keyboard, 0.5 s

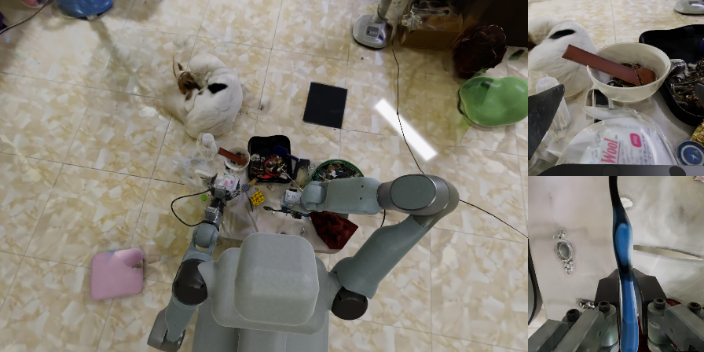R 131 1198 240, -17 99 2, 18 1 98, 12. L -148 1202 404, 23 28 93, 97 2 -24, 101. Camera 1311, 1 95 32, 100 -1 0

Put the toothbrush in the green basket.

R> d64 w27 e8 x12
